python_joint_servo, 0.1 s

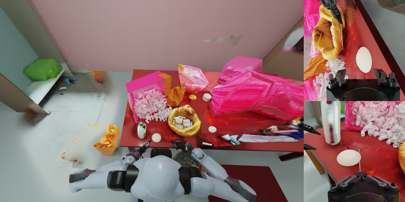R joints 91 -22 -161 119 42 -8 -19, 366 -160 78, 56 65 -52, 76 -65 0, 1. L joints 68 -28 23 -130 56 26 9, 338 48 86, 70 -54 -47, -37 29 -88, 69. Camera -79 45 1294, 62 0 -78, 2 -100 2
right.servo_j([1.582, -0.392, -2.812, 2.077, 0.724, -0.135, -0.329])
right.gripper.move(0.001)
left.servo_j([1.182, -0.493, 0.394, -2.273, 0.979, 0.448, 0.149])
left.gripper.move(0.069)

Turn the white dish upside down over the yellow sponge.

right.servo_j([1.712, -0.504, -2.905, 2.053, 0.648, -0.199, -0.357])
right.gripper.move(0.000)
left.gripper.move(0.070)
